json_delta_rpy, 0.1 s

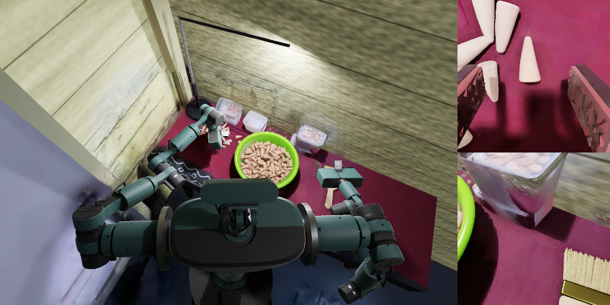R 332 -418 187, 82 1 -58, -1 -100 -2, 86. L 526 43 55, 1 -22 -98, -100 -2 -1, 42. Camera -137 31 1237, 45 -2 -89, -3 -100 1

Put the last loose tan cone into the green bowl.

{"left": {"position": {"x": 0.8, "y": -0.9, "z": 1.8}, "rotation": {"roll": 0.2, "pitch": -0.2, "yaw": -0.1}, "grip": 0.48}}
